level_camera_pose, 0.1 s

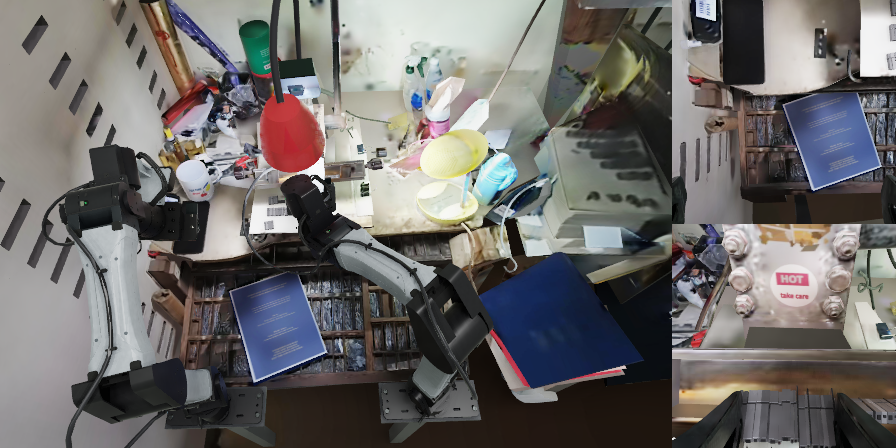R -76 702 573, -12 33 94, 99 3 11, 44. L -334 652 422, -3 89 46, 100 2 3, 98. Camera 850, -2 84 54, 100 2 0
R481675393488533594599503511044 L416663356497589546600502503098

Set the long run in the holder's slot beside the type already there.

R480676395488533594599502512041
